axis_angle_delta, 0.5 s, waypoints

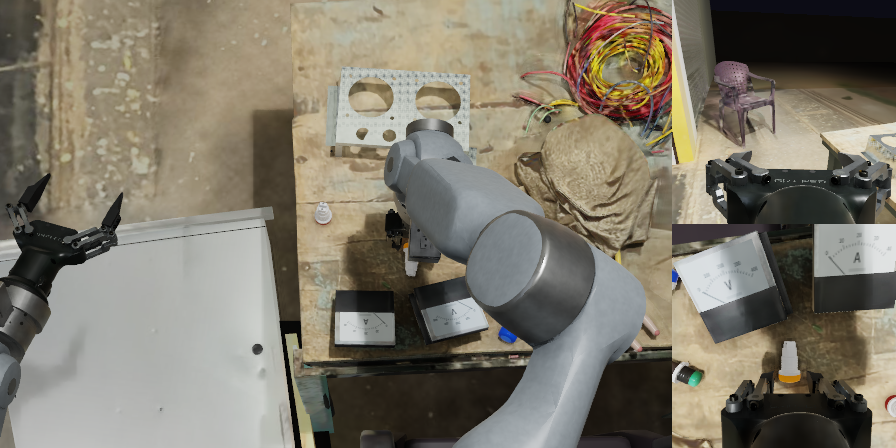R 554 -237 25, 1 0 -100, -2 100 0, 38. L 539 210 210, 95 -17 -26, -18 -98 1, 102. Camera 142 -161 1227, 34 3 -94, 10 -100 0

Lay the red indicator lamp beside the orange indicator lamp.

right position: 0.2 0.5 3.0; rotation: 0.09 0.26 -0.96 5.6; gripper: 4.3
